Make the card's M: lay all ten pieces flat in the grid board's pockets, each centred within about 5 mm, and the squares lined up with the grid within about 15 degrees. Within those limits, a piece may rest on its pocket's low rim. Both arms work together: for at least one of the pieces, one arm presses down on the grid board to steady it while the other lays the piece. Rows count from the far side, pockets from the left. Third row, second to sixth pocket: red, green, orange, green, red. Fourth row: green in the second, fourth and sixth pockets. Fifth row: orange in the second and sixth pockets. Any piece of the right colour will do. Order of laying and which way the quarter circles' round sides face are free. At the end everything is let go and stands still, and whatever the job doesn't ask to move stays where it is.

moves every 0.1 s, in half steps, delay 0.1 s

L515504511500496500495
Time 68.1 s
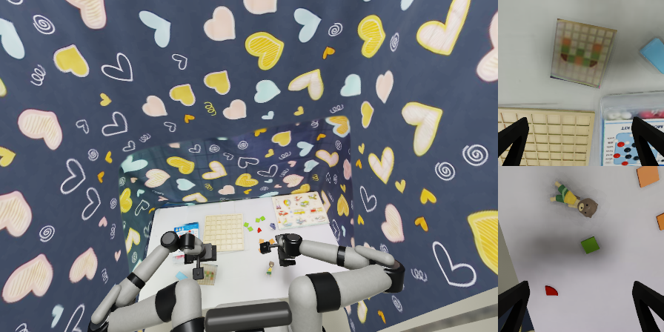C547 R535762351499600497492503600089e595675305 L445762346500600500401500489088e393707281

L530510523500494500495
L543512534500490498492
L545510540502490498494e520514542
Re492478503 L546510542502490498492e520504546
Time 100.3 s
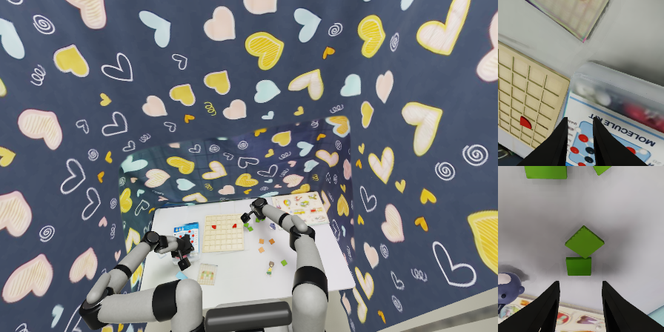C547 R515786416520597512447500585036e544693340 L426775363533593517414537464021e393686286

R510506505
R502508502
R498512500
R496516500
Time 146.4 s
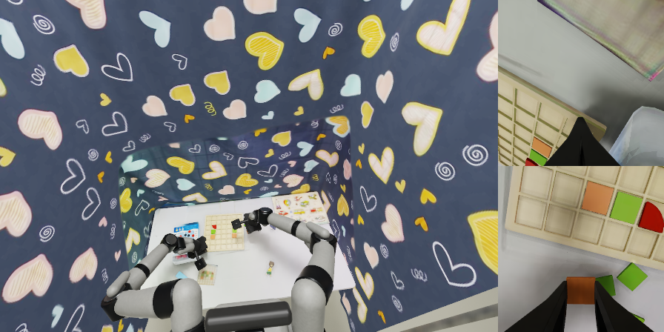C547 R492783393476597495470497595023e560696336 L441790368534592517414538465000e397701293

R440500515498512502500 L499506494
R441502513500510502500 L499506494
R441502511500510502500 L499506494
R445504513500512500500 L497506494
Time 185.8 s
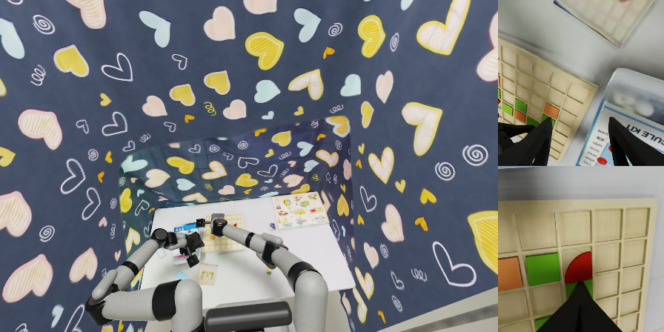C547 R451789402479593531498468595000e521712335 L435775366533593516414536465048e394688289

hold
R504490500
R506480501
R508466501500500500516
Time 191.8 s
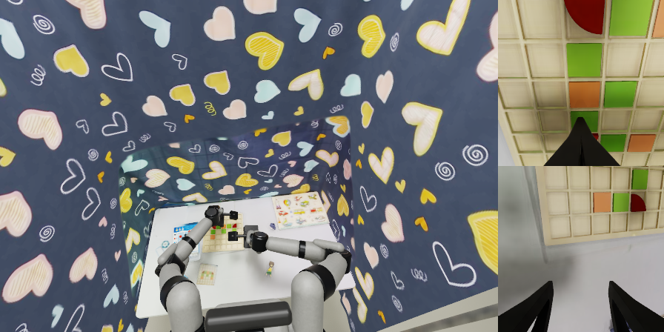C547 R494772376480593531498468595047e575705326 L455789403501600499504499400000e426712321

L496498502
L496500502
L496502500
hold
L494504497
L493506493
L492506495
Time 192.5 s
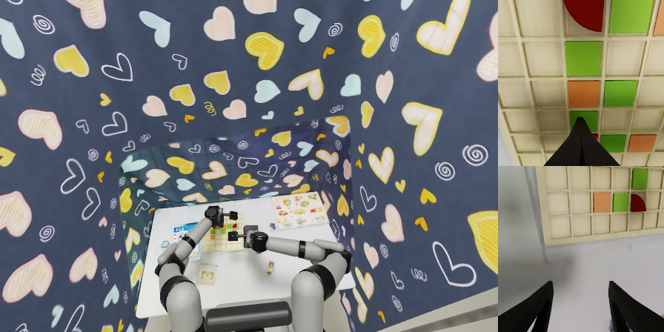C547 R494772376480593531498468595047e575705326 L454789403500600500505500400000e426712321

L494506495
L496504498
L494504497
L492504497
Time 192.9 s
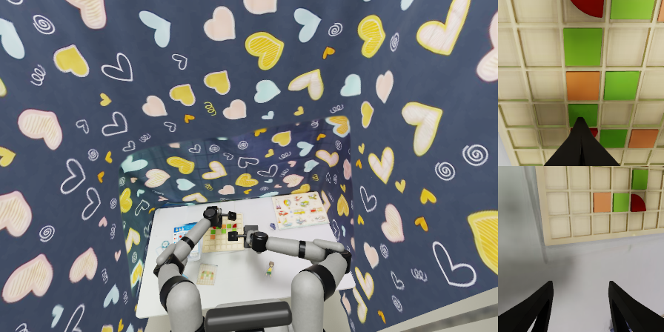C547 R494772376480593531498468595047e575705326 L452789402500600500505500400000e425712321

L494504497
L494502497
L494502497
hold
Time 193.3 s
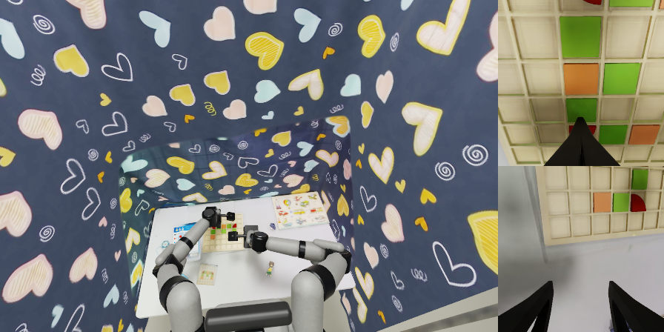C547 R494772376480593531498468595047e575705326 L450790402499600500505500400000e425711320

hold
L504500500
L504500500
hold
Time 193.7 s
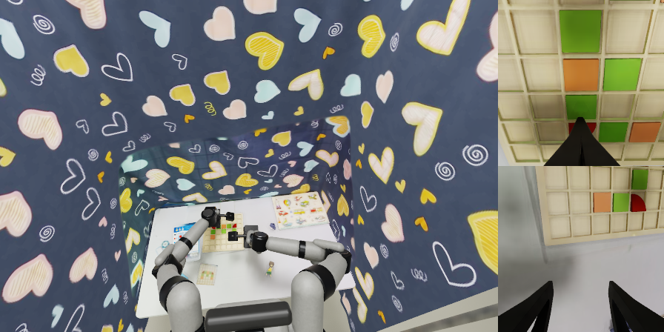C547 R494772376480593531498468595047e575705326 L450790402500600500505500400000e424711320

hold
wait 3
L500492500
L500484500
L498470500500500502516
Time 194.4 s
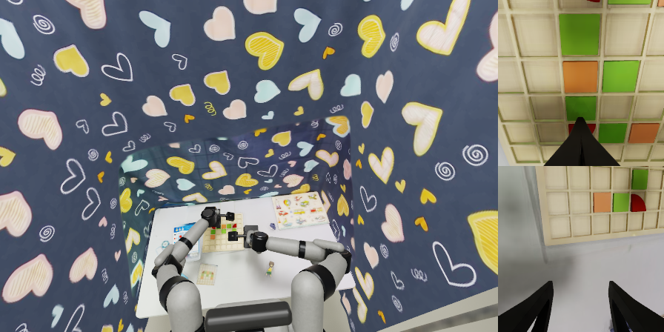C547 R494772376480593531498468595047e575705326 L451789402501600500504500400000e423711320

L494458497500498502516
L484446499500498502529
L476444494500500502519
L467448489500500504527
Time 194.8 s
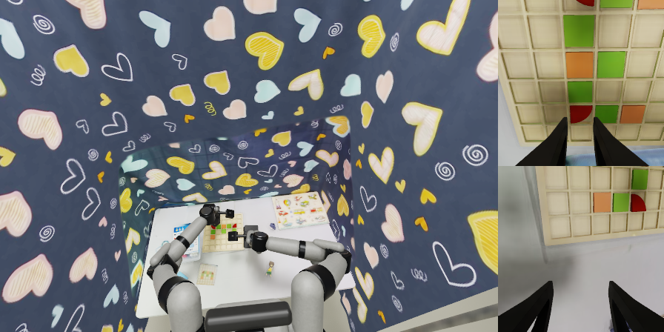C547 R494772376480593531498468595047e575705326 L449779401501600501504501400035e419707318

L465448487498498504518
L477468492498498502510
L488488497
hold
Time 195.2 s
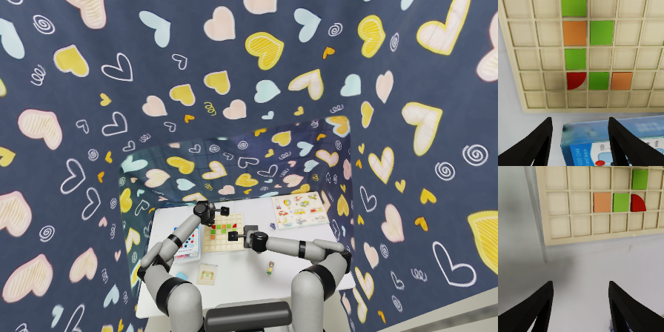C547 R494772376480593531498468595047e575705326 L445773400500600500505500400048e416703317

hold
hold
hold
hold
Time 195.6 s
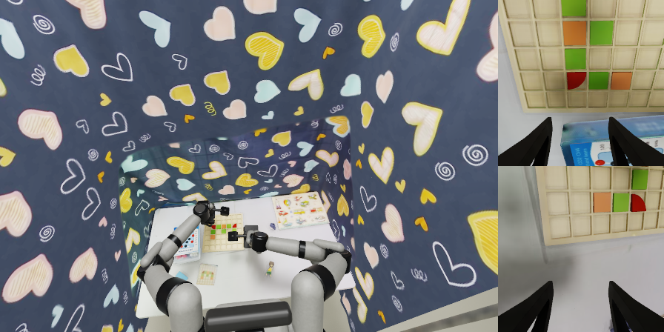C547 R494772376480593531498468595047e575705326 L445773400500600500504500400048e416703317

hold
hold
hold
hold
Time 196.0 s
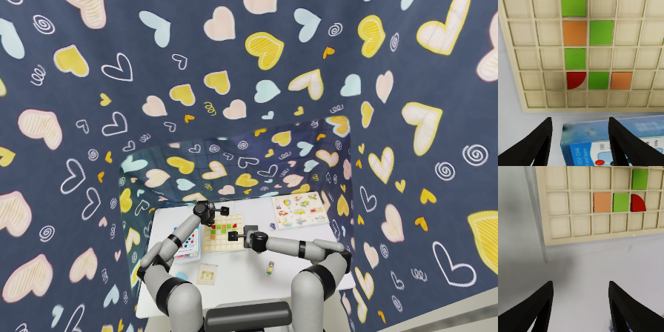C547 R494772376480593531498468595047e575705326 L445773400500600500505500400048e416703317

hold
hold
hold
hold
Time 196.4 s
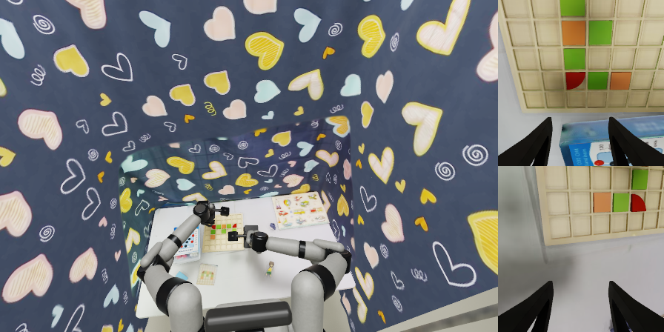C547 R494772376480593531498468595047e575705326 L445773400500600500505500400048e416703317

done
